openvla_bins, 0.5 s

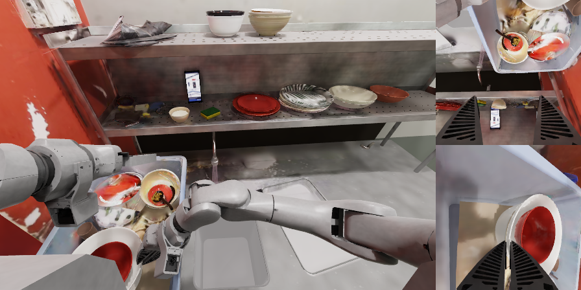R -235 357 545, -61 67 43, -78 -41 -47, 7. L -236 35 472, 3 -1 100, -100 2 3, 119. Base. Head 0 39. Camera 852, 0 -78 -63

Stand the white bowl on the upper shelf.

129 121 119 128 128 126 0 128 128 128 128 128 128 255 128 128 128 128 128
